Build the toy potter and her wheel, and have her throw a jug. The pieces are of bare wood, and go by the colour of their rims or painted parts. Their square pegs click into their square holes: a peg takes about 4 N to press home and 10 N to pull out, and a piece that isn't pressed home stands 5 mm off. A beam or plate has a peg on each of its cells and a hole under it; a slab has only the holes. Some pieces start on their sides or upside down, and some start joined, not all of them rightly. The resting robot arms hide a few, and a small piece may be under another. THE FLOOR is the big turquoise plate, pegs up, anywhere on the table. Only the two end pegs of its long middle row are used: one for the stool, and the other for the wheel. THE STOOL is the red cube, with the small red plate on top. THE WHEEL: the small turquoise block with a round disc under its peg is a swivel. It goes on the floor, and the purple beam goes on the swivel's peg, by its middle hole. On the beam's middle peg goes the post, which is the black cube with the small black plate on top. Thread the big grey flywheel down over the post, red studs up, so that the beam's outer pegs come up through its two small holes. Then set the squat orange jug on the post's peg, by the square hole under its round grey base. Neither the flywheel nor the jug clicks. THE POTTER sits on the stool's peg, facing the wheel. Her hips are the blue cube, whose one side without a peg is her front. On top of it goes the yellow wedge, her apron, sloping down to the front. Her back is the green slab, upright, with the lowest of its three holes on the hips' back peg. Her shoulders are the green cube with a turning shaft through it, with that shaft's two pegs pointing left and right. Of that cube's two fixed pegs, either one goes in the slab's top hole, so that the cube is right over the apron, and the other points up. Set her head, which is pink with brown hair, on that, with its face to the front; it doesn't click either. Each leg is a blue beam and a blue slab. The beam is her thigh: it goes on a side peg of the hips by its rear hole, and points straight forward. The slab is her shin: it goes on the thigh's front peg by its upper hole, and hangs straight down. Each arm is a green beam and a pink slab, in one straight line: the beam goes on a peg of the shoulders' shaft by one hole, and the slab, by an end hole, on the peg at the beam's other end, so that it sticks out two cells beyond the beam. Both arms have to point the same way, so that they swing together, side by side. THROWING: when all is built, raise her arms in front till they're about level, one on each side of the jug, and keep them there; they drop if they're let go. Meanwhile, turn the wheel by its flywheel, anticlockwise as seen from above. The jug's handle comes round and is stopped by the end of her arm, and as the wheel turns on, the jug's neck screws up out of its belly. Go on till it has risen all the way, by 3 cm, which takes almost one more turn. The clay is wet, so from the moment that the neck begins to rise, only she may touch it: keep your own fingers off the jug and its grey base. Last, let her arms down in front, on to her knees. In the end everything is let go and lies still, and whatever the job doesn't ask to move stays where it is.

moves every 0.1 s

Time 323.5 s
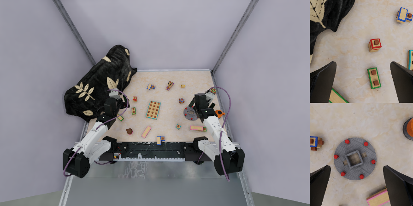C561 R571706356537566566583508445088 L429700370507537593599489497087

R496495493499494500500 L502506490493502501500
R493490487498488500500 L504513480486503502500
R487472477502479499500 L510508466478506503500
R483454470506471497500 L516494458475509503500
R481437467513466495500 L523476452475511503500
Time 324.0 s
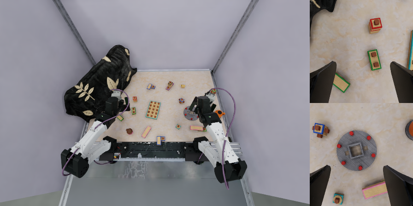C561 R568702350527565571590510457088 L430704363508552585600492495087

R479425468517464492500 L524471446473512504500
R479424468520464489500 L524473441470512507500
R480426469521465487500 L523476438467511511500
R484439474518472487500 L524475440469511514500
R487448479516478488500 L523472443472511515500
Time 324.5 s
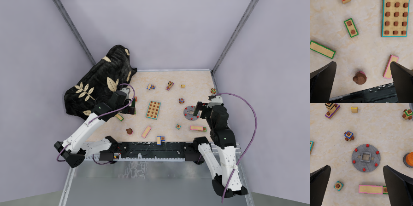C561 R562671338499539592600507498088 L447687345521577560596494474087

R492465487511486491500 L518474455480508513500
R495478493507492495500 L514476467486505511500
R497486497505496497500 L506485480493502507500
R498488498504497498500 L502490490497500504500
R499487499504498499500 L497494496
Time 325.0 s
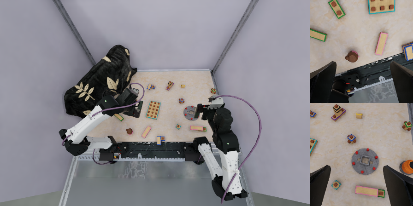C561 R561667336494535593600502506088 L454681336519586547594498466087

R500487499504499499500 L496494499
R499487499505499499500 L497493500
R499486500505499499500 L498493500
R499486500505499500500 L498493500
R502486500505500500500 L498493500
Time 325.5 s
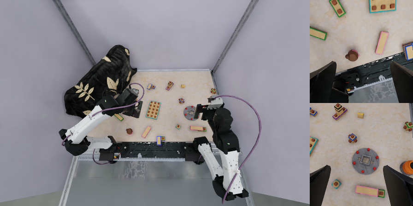C561 R560667335492536593600501508088 L454681335518587546594498467087

R502487500505501500500 L498493501
R501486500505500500500 L498494501
R498487500505498499500 L498495501
R499487500505499500500 L498497500
R500487500505499500500 L498497500
R500487500505499500500 L498497500
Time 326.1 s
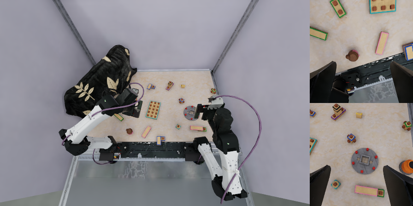C561 R561667335494536593600501506088 L454680335518586547594498467087

R499487500505499500500 L498497500
R498487500505498499500 L498497500
R498487500505498499500 L499497500
R498487500505498499500 L500497500
R499487500505499499500
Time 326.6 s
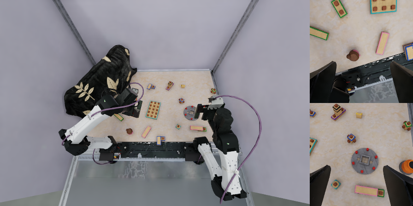C561 R561667335494535593600501506088 L453679335518586548594499467087

R499487500505499499500
R500487500505500500500
R502487500505501500500
R502487501505501500500
R502487501505501500500
R502487501505501500500
R502487501505501500500
R502487501505501500500
R499498499500498497500 L506502511501502498500
R495510496494494495500 L513504521503503496500
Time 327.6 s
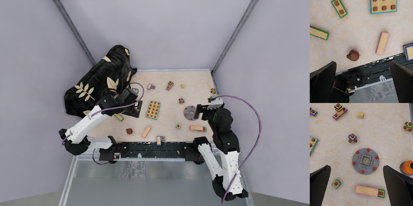C561 R560668335492536593600501509088 L454679336518586548594499467087

R486531495486487491500 L519513542503503496500
R477550494478480488500 L523522559504504495500
R468566496471473485500 L523532571503504497500
R464578497468471482500 L523538575503505497500
R463581496468469481460 L523540574502506498466
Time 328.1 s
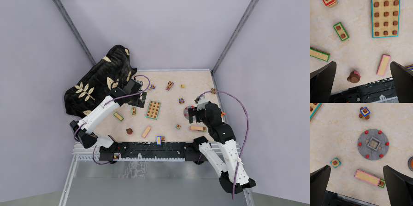C561 R551686334478563575594493534082 L459689357517585549595499469083

R461579495470468482460 L522540573502506497466
R463576495472468483460 L521538573503506497475
R462573497473468484486 L522532575504505496500
R463569498477470486490 L521527576505504496500
R465565499480472488500 L519528574504503496500
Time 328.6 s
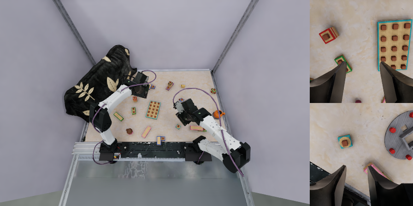C561 R539717332478593531573495569036 L465706383515587547595501469053

R475553498486479492500 L518530574504504496500
R483540499492485496500 L517531574504504496500
R491524498496491499500 L518530574505504496500
R495516496498494500500 L518528573505504496500
R496508495498496501500 L516525565504505496500
